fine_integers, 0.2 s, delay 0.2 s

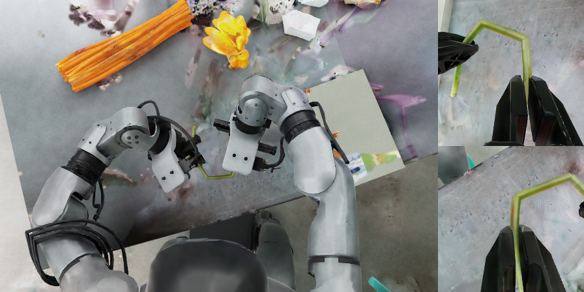R 231 -26 70, -53 14 -84, 26 97 0, 3. L 226 48 64, -25 -62 -74, -48 74 -46, 4. Camera 151 1 871, 13 1 -99, 4 -100 -1
23146,-2580,6972,-3301,-25456,-1038,301,22606,4751,6433,5556,-25400,8311,401

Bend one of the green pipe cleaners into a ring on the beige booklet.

23246,-2875,6919,-3325,-25519,-771,0,22704,4845,6623,5535,-25433,8288,0
